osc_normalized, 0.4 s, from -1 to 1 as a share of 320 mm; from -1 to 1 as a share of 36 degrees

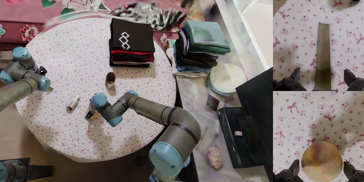R 333 29 29, 10 14 -98, -83 56 -1, 87. L 555 377 20, 0 0 -100, 77 -64 0, 87. Camera -8 2 1128, 39 -24 -89, -10 -97 21

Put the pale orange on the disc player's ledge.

[0.001, 0.003, -0.045, 0.000, 0.000, 0.000, -0.99, 0.000, 0.000, 0.000, 0.000, 0.000, 0.000, -1.00]
